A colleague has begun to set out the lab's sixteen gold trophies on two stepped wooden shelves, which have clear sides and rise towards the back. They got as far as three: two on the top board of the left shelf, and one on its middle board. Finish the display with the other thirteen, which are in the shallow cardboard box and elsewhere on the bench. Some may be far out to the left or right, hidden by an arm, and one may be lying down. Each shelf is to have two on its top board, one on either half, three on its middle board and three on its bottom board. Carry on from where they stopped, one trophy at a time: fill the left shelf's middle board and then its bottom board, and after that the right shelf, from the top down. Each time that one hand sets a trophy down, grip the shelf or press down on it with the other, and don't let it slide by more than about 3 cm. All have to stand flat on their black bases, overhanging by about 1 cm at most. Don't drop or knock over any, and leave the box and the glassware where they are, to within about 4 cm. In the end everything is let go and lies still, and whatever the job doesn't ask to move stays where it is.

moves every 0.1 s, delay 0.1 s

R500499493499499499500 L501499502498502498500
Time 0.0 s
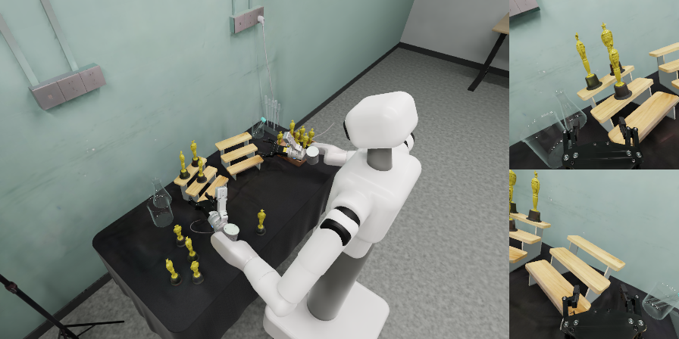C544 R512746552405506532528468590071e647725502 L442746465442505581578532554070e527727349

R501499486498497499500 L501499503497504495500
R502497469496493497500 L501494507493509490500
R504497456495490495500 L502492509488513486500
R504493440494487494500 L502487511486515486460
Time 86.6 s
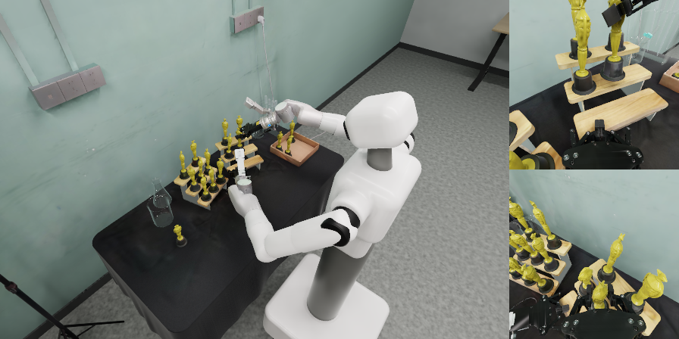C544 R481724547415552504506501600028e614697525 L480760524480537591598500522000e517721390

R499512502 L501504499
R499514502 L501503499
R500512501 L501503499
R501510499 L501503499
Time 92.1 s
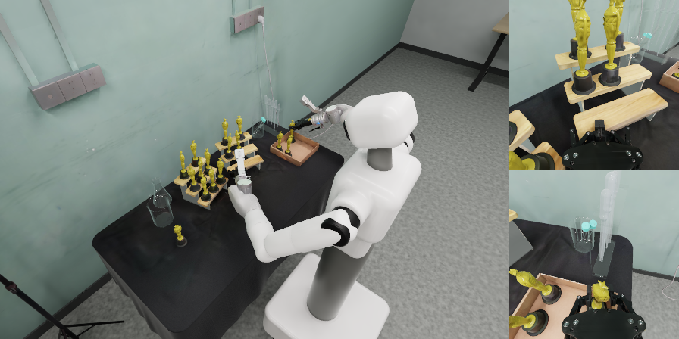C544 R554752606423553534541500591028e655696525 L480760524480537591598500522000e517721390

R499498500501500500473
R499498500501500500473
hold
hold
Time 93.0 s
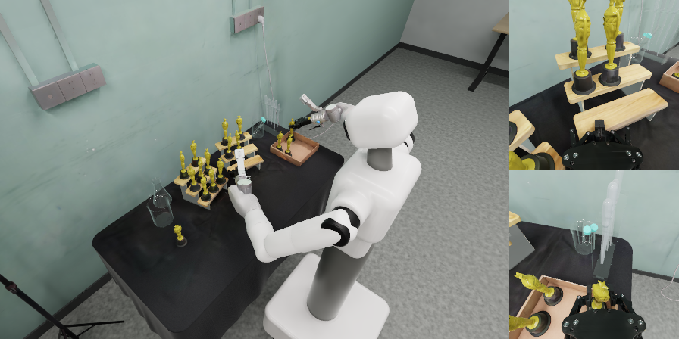C544 R553748605423553536542500591028e656694525 L480760524480537591598500522000e517721390

R478467478502504502490
R467468479503504502490
R452472478502503503490
R441472480503502504490
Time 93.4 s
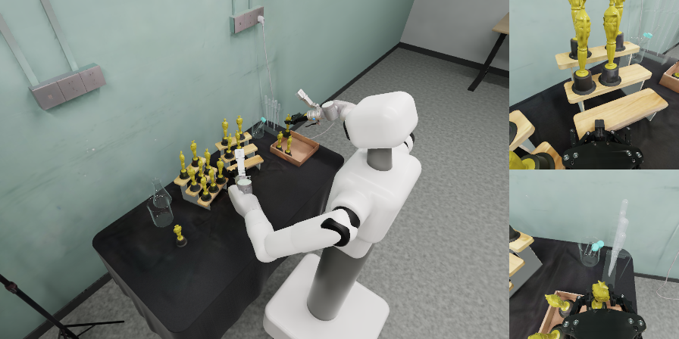C544 R545737598425551543549498587028e658693525 L480760524480537591598500522000e517721390

R440474474502500503490
R443476467500498503490
R450478457499496502490
R456481449498496501490
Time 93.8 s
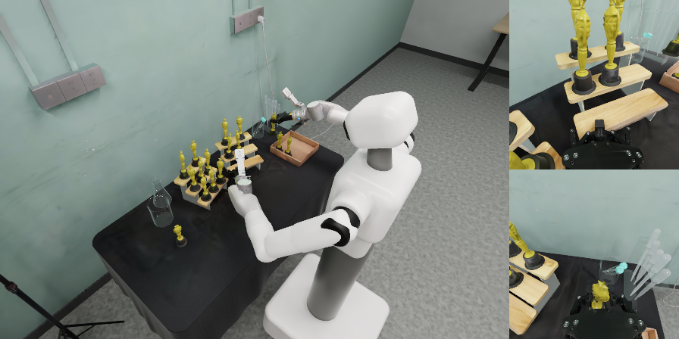C544 R524728587425548545550497587028e646699526 L480760524480537591598500522000e517721390

R459483445498495500490
R460485444498494500490
R461487453498494500490
R461490460498495500490e466513493
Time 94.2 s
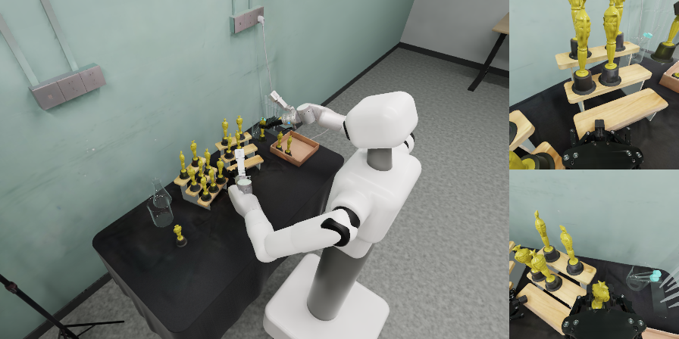C544 R509723567423551539545499590028e636704525 L481760524480537591598500522000e517721390

R466495473498497501490e468511493
R469500482498497502490
R482504494
R489505498
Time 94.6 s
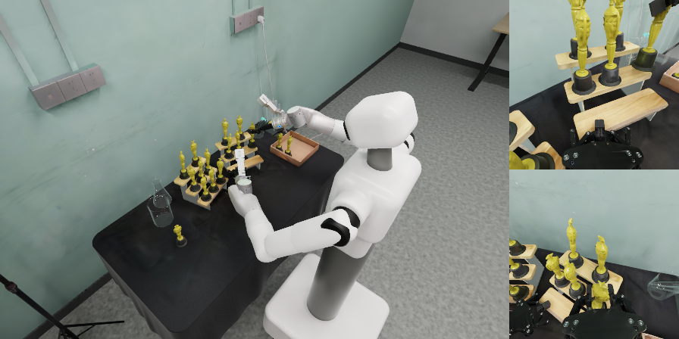C544 R497723557421551534540501592028e626707522 L481760524480537591598500522000e517721390

R496503502
R498501500
R499498500
hold
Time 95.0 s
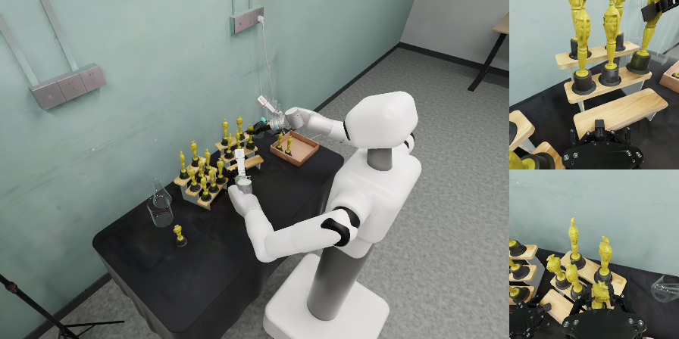C544 R496724556421551534540501592028e624707522 L481760524480537591598500522000e517721390

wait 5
R498504502 L501502499
R497508504 L501504498
R498512503 L501504499
R498512503 L501503499
R499510501 L501503499
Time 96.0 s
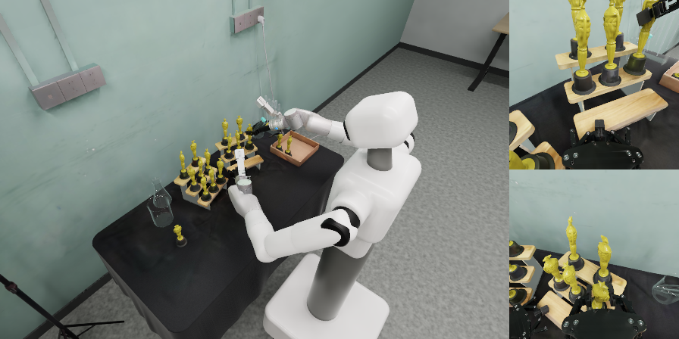C544 R495726558421551534540501592028e624707522 L481760524480537591598500522000e517721390

R500508500 L501503499
R500505499500500499521 L501503499
R501504499500500499521 L501503499
R501503500500500499518 L501503499
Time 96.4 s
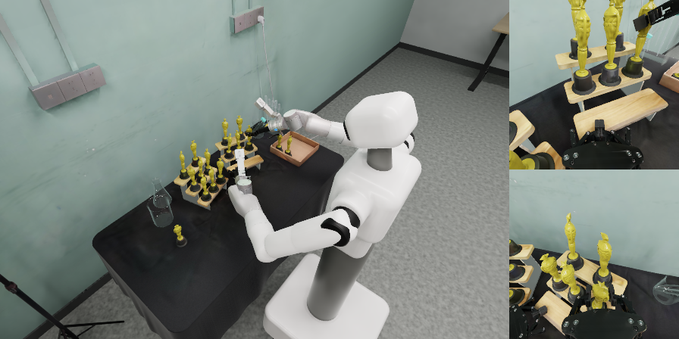C544 R494728558421551534540501592037e623707522 L481760524480537591598500522000e517721390

R501503500 L501503499
R501503500 L501503499
R501502500 L501503499
L501503499
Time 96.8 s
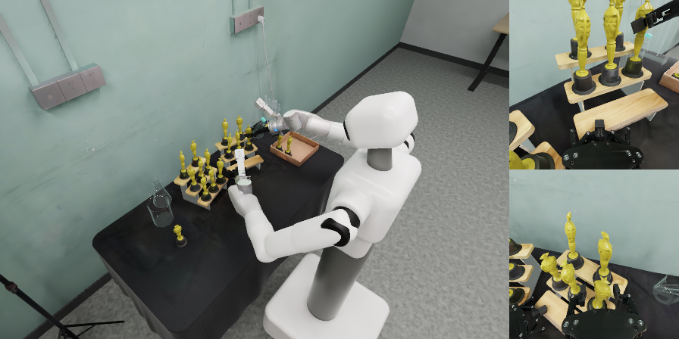C544 R494728558421551534540501592048e624707522 L481760524480537591598500522000e517721390

L501503499
L501503499
L501503499
R506500498 L501503499
R512500495 L501503499
R527499494 L501503499
R539499493 L501503499
R554502499 L501503499
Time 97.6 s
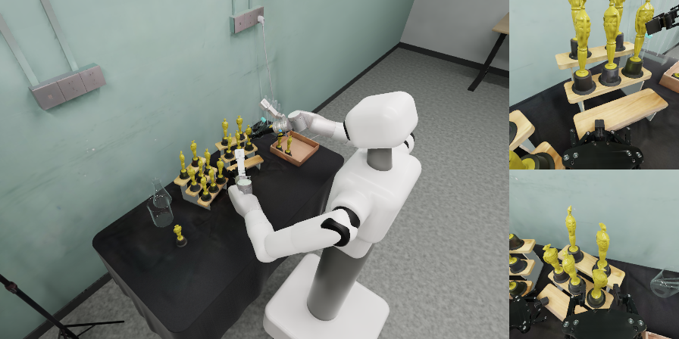C544 R502728556421551534540501592048e631707522 L481760524480537591598500522000e517721390

R562504503 L501503499
R567506508 L501503499
R567508509501500497500 L501503499
R565510510501500497500 L500502499
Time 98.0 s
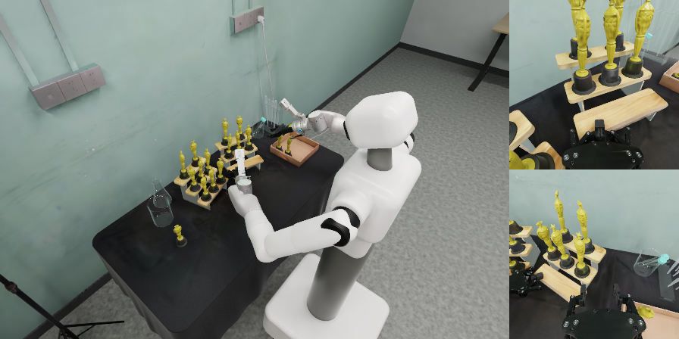C544 R525728558421551534540501592048e655700522 L481760524480537591598500522000e517721390

R561510510 L500500500
R553513508500500497500
R546515506500500496500
R537516505500500496500
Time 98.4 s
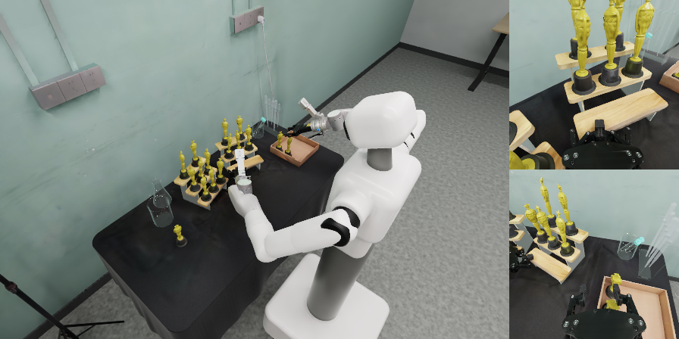C544 R546730563421550534541502591048e673680521 L481760524480537591598500522000e517721390

R532517505501500496500
R518515503
R508513502
R501506501
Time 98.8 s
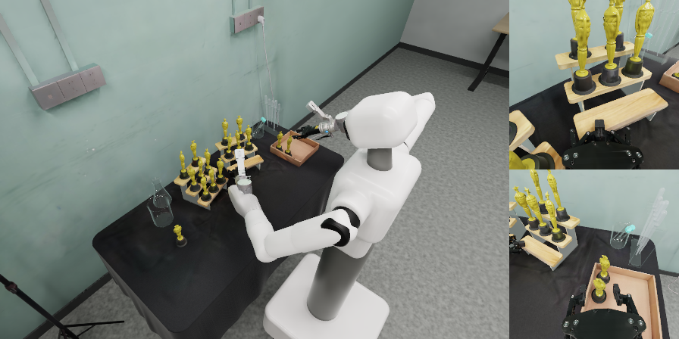C544 R556736565423553535541499591048e675664521 L481760524480537591598500522000e517721390

R500502499
hold
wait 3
R501505499
R502510499
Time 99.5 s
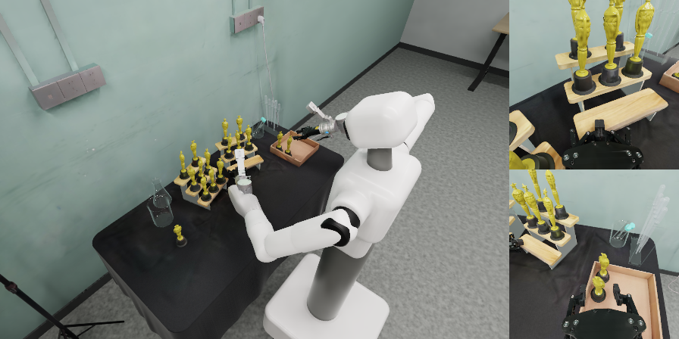C544 R557737565423553535541499591048e675666521 L481760524480537591598500522000e517721390

R501519500
R499524501
R489524505
R479520510
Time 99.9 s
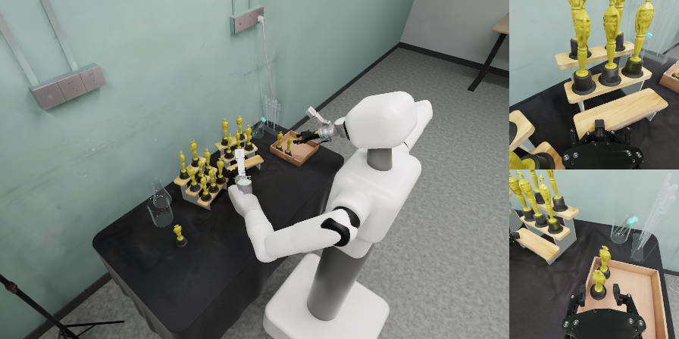C544 R557745565423554535540498592048e675674521 L481760524480537591598500522000e517721390

R474512512499501503500
R475508511
R483505508499500502494
R489503505499500501494
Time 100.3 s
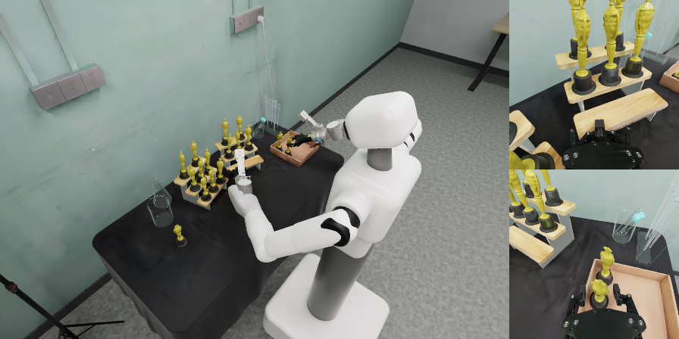C544 R549752569423554534540500592047e671692519 L481760524480537591598500522000e517721390

R495500504500500500460
R497498501500500501460
R499498501501500501471
R499499501501500500473
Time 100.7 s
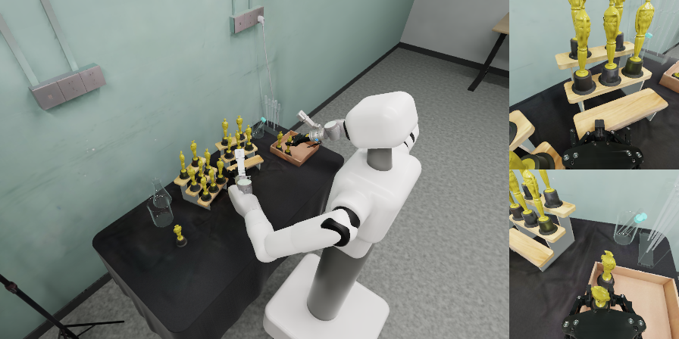C544 R547752570422553534540500592029e669694519 L481760524480537591598500522000e517721390

R500500501500500500473
R499499501500500500473
hold
hold
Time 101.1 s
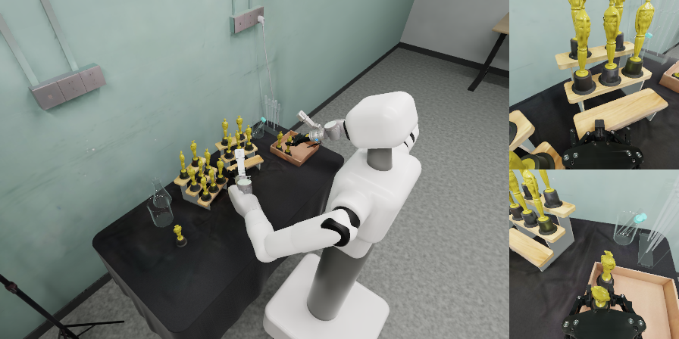C544 R547752570422553534540500592029e669694519 L481760524480537591598500522000e517721390

hold
hold
R501493501
R502486501
R501472501
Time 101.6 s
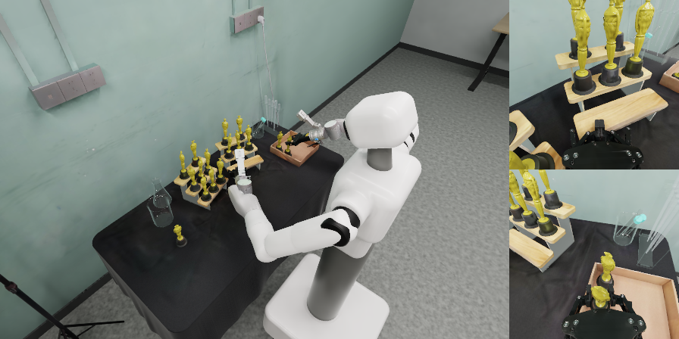C544 R547750570422553534540500592029e669693519 L481760524480537591598500522000e517721390

R501465499501500498490
R489466491
R477470484
R458476471
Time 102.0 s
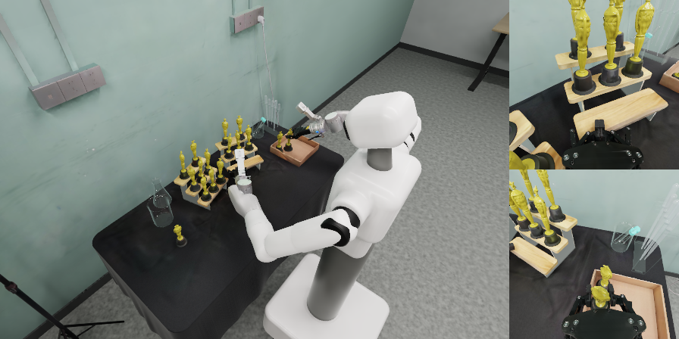C544 R545739569424555535541498591029e669690520 L481760524480537591598500522000e517721390

R446480464
R437482457499498503490
R436482458499498503490
R435484458499498503490
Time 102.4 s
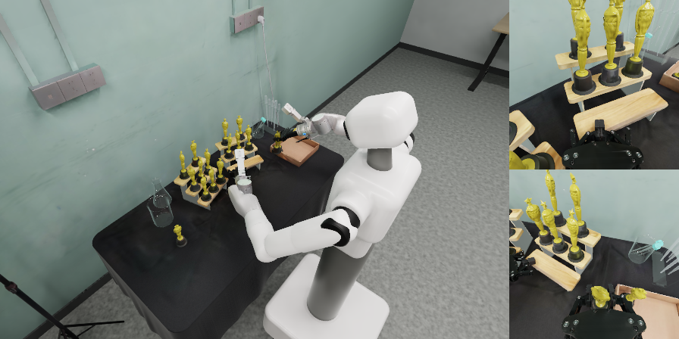C544 R526734555425556535541498591029e654704520 L481760524480537591598500522000e517721390

R435487460499499503490
R440491462499499503490
R445494465499498502490
R456499474
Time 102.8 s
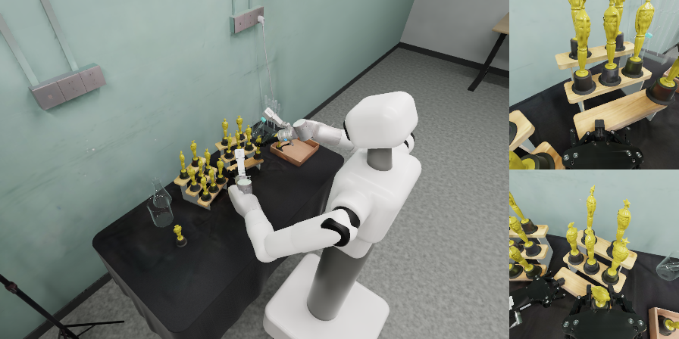C544 R503731540423554534541499591029e631714517 L481760524480537591598500522000e517721390

R464502480
R478506491
R488508497
R496505501
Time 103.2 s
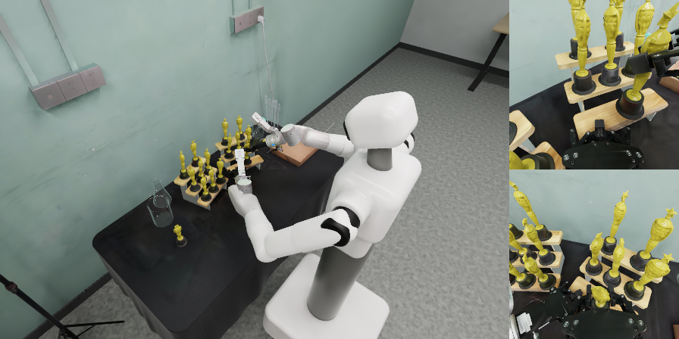C544 R491732533423554533540500592029e619716514 L481760524480537591598500522000e517721390

hold
hold
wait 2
R498503501 L501502499
R497507503 L501504498
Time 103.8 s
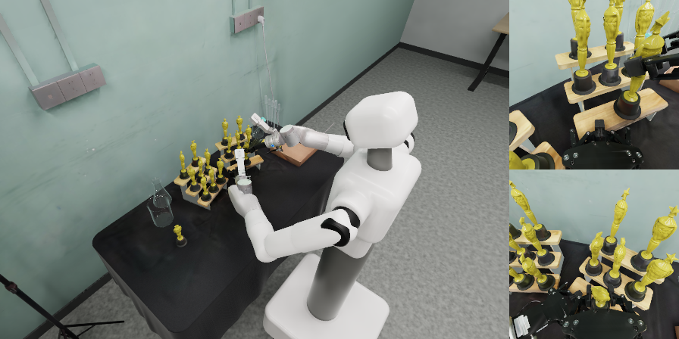C544 R491733534423554533540500592029e619716514 L481760524480537591598500522000e517721390

R498510504 L501504499
R498511504 L501503499
R499509502 L501503499
R500506501 L501504499
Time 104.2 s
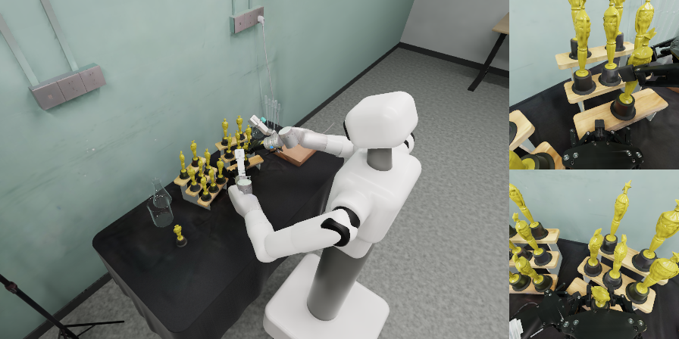C544 R490737535423554533540500592029e618716514 L481760524480537591598500522000e517721390

R501503499500500501521 L501503499
R501502499500500501521 L500503498
R502503499500500500517 L501504498
L501504499
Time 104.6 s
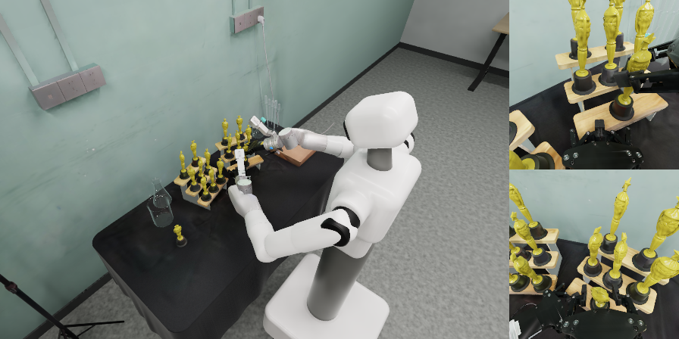C544 R489738535422553534540500592046e619716514 L481760524480537591598500522000e517721390

L501503499
L501503499
L501503499
L501503499
L501503499
L501503499
R505499498 L501503499
R510499495 L501503499
R523498493499499499500 L501503499
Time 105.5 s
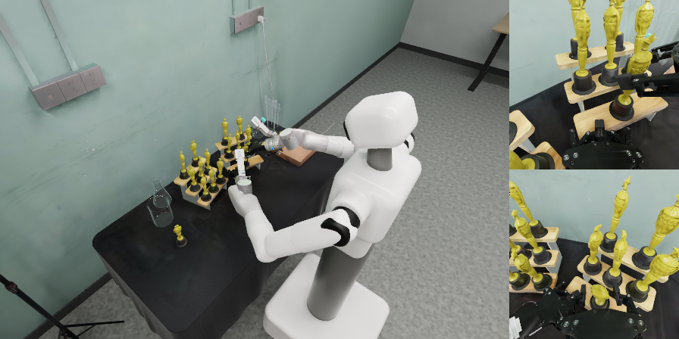C544 R491738534422553534540500592047e621716514 L481760524480537591598500522000e517721390

R534497494499497499500 L501503499
R544495508501496500500 L501503499
R551497519501495500500 L501503499
R553496534501495499505 L501503499
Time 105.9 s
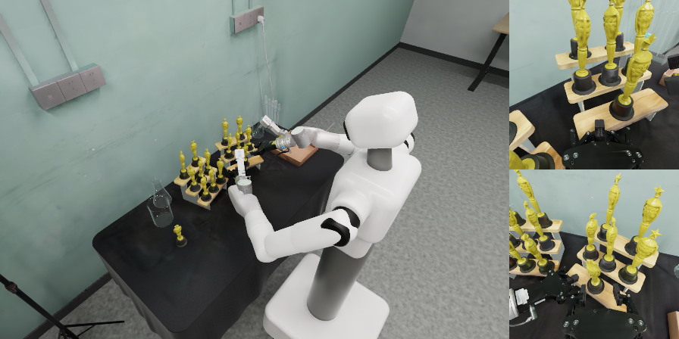C544 R504735534420553529535501594047e635714517 L481760524480537591598500522000e517721390

R552496541501495499505 L501503499
R551495548501496499500 L501503499
R550498549501496498500 L501503499
R549499552501496498500 L500502499
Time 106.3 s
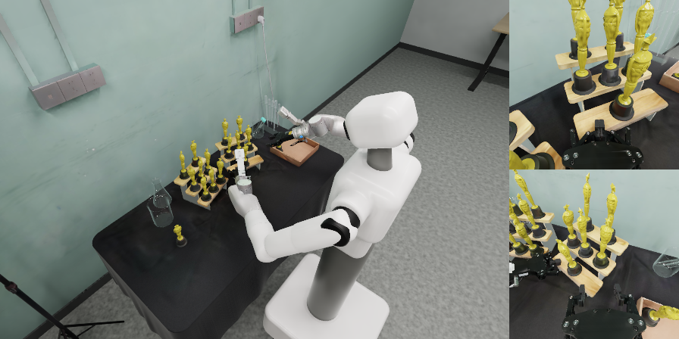C544 R523733549417552521525501597052e655700522 L481760524480537591598500522000e517721390

R547500552501496499500 L500500500
R541502549502497499500
R536505544501498498500
R526507535500498499500
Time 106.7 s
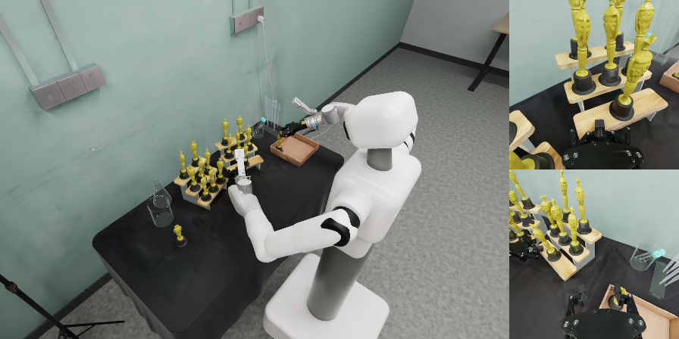C544 R539733567416553515518500598052e665688523 L481760524480537591598500522000e517721390

R519507530500498500500
R508506519
R501505512
R498503503
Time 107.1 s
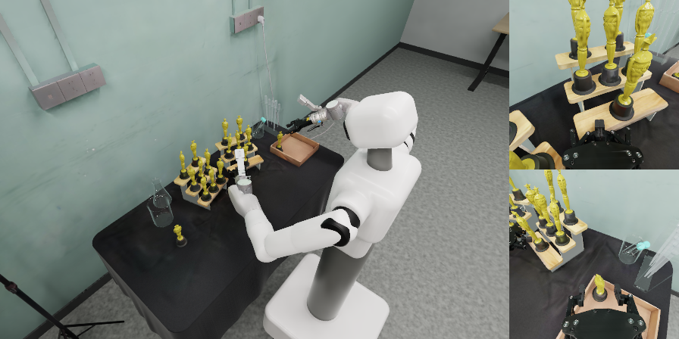C544 R546736577416553513516500599052e665687524 L481760524480537591598500522000e517721390

R499500502
hold
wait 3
R500504500
R502510500
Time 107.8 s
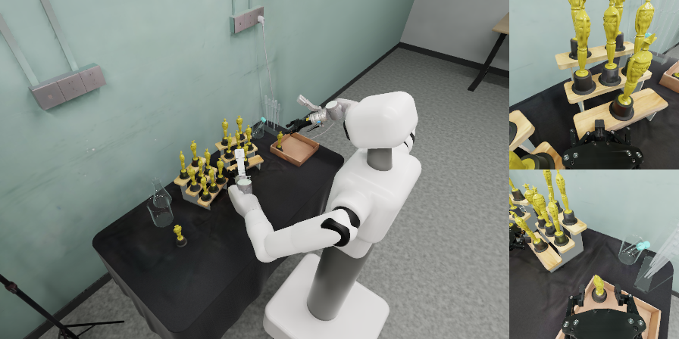C544 R545737577416553513516500599052e665688524 L481760524480537591598500522000e517721390

R502519500
R500526501
R489525501
R479522503
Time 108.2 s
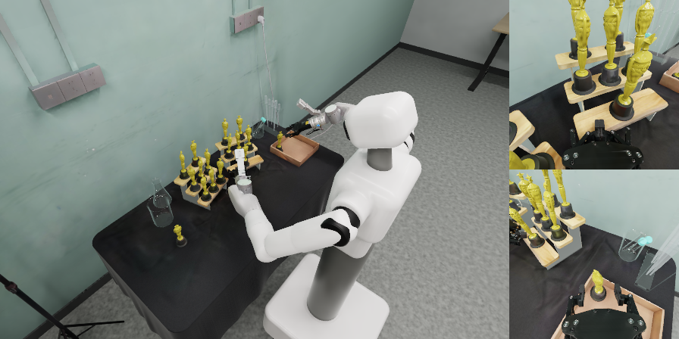C544 R545744578416553513516500599052e662691524 L481760524480537591598500522000e517721390

R474514503
R475511504
R483508503500500501491
R490506502500500500491
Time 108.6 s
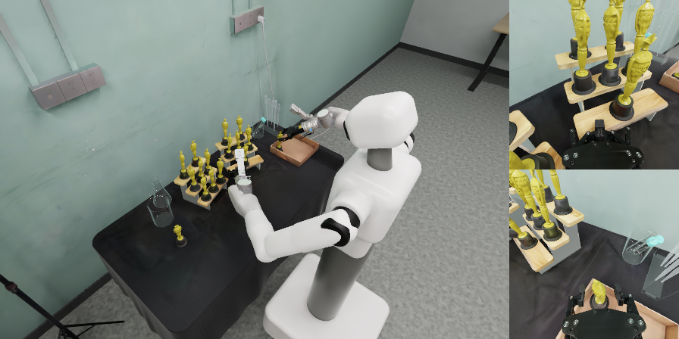C544 R537751579416553513516500599051e654698524 L481760524480537591598500522000e517721390

R496502501500500500460
R498499500500500500460
R499499500500500500469
R500499500500500500472
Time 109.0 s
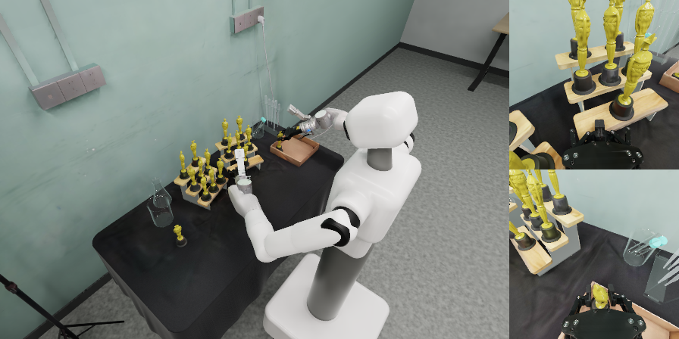C544 R535752580416553513515500599029e652699524 L481760524480537591598500522000e517721390

R500499500500500500472
R500499500500500500472
R501492500
R501486500
R503473500501499500490
R505464497501498499490
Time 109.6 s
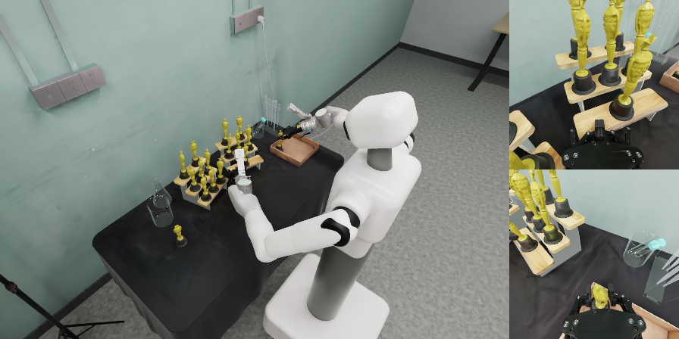C544 R535749579417554513515500599029e653698524 L481760524480537591598500522000e517721390

R497464487501497500490
R488469477502497500490
R474477461501496500490
R465480452501496501490
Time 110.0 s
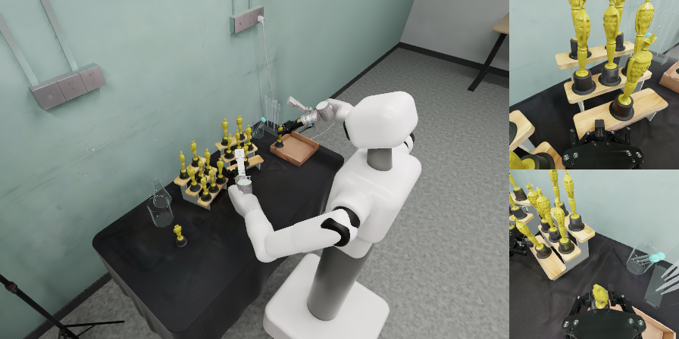C544 R533737572417555511512499599029e655694525 L481760524480537591598500522000e517721390

R457484445500495502490
R455486444500495502490
R455490451500496502490
R456493457500496502490
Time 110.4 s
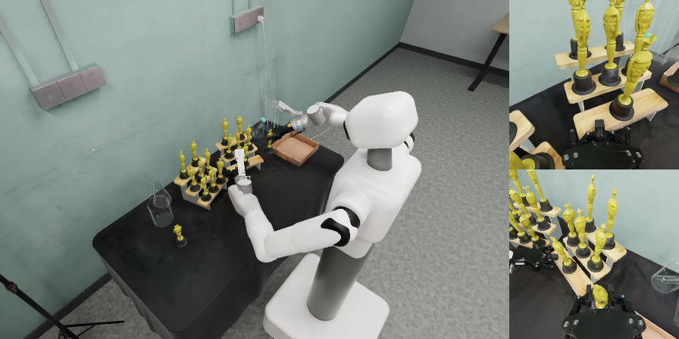C544 R518732552416554507507498600029e649699525 L481760524480537591598500522000e517721390

R464498470500497501490
R469501478500497502490
R481506492
R490508499
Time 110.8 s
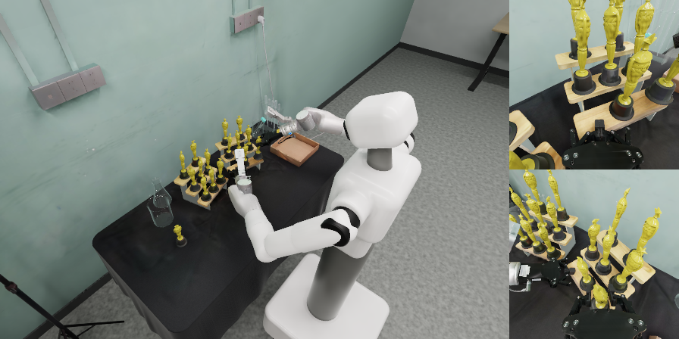C544 R505732541415553504503497600029e639704524 L481760524480537591598500522000e517721390

R497505502
R498502500
hold
hold
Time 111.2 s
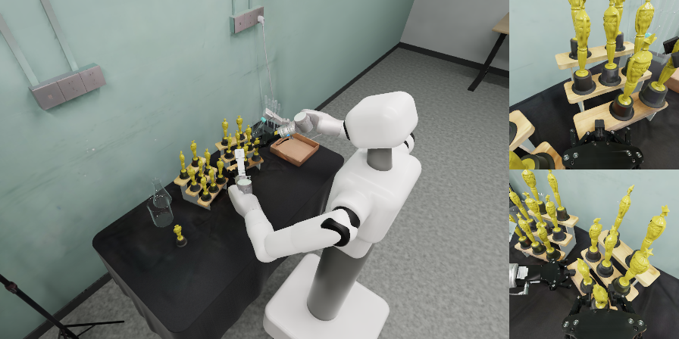C544 R503733541415553504503498600029e637705524 L481760524480537591598500522000e517721390

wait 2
R499503503 L500502499
R498507504 L501504498
R498510504 L501504499
R498510503 L501503499
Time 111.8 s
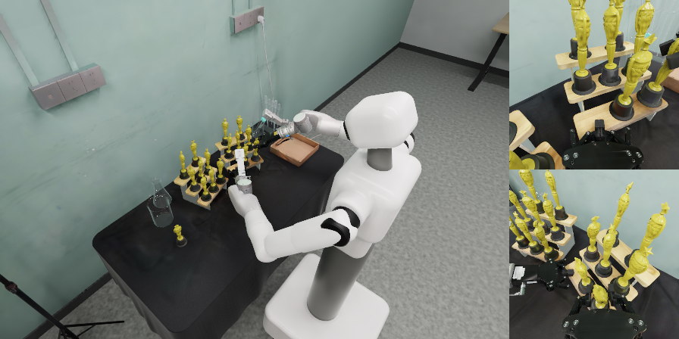C544 R503735542415552504503497600029e636705524 L481760524480537591598500522000e517721390

R499508502 L501503499
R500505500 L501503499
R500503499499500500520 L501503499
R501502499499500499520 L501503499
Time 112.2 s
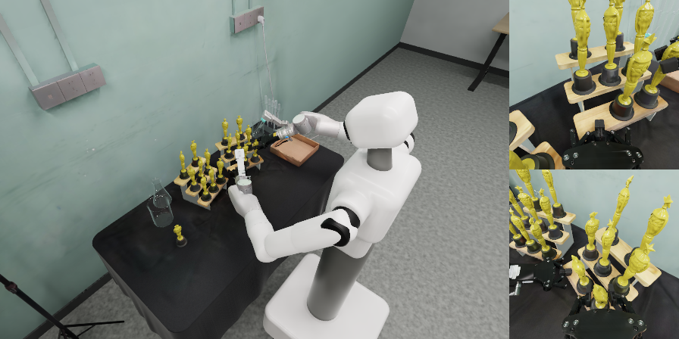C544 R502737543415552504503497600030e636706523 L481760524480537591598500522000e517721390

R501502499499500499517 L501503499
L501503499
L501503499
L501503499
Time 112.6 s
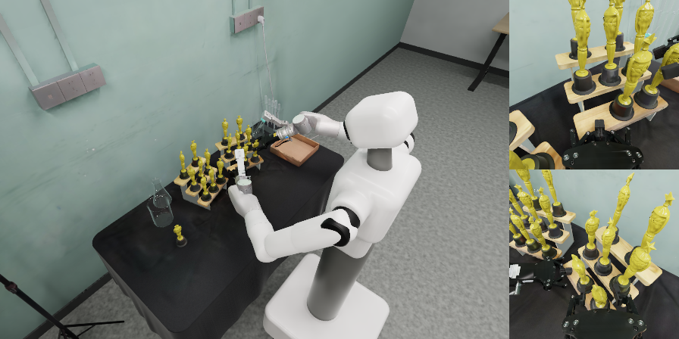C544 R502738543415553504503498600048e636706523 L481760524480537591598500522000e517721389

L501503499
L501503499
L501503499
L501503499
R506500499 L501497496
R512499499 L502491493
R524498502496502501500 L502480480499497500500
R532497506493504501500 L501468469499495500500
R529499517488507501500 L496463456498495500500
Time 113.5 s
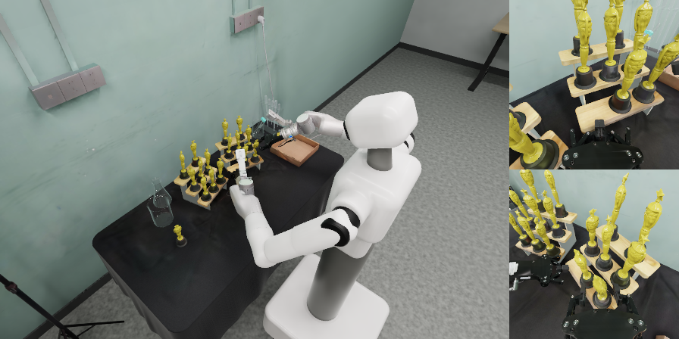C544 R508736542414552502505503600048e641705523 L482757518477541589597500525000e516722383

R521498525483510502500 L490465446497495500500
R507497540477514503460 L482470442498495500540
R497496551471518504460 L478473441498495500540
R482492552469519505465 L474477440497494500540
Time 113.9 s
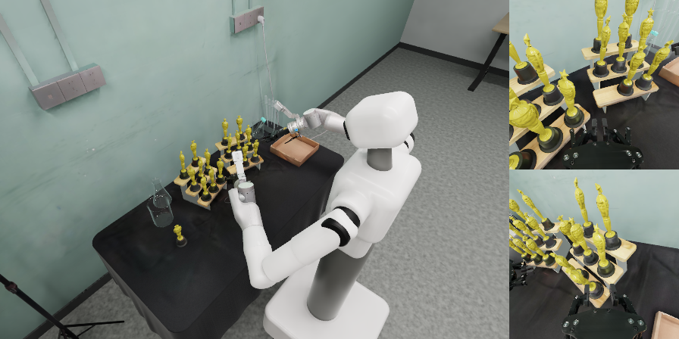C544 R514735554413550501520533592026e643705523 L478747496472546584595500532019e514720363

R473491550470519505485 L472478441497494500523
R465491535473516504500 L471481441497495499510
R462492522476513504500 L469481441497495500500
R464496508483509504500 L467482441497495500500e504475458
